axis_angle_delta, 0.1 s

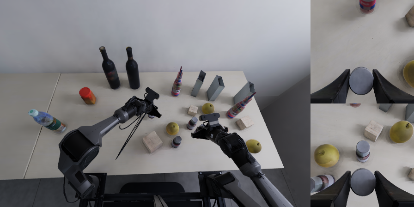R 236 -243 179, 54 9 -84, 18 -98 0, 35. L 375 4 131, 42 -33 -85, -63 -78 -1, 35. Camera -3 9 861, 48 -3 -88, -1 -100 2

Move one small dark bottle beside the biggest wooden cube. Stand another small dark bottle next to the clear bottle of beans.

right position: 1.8 6.7 3.5; rotation: 0.07 -0.13 0.99 10.7; gripper: 0.0
left position: -1.5 7.4 1.2; rotation: -0.22 -0.27 0.94 6.3; gripper: 0.0
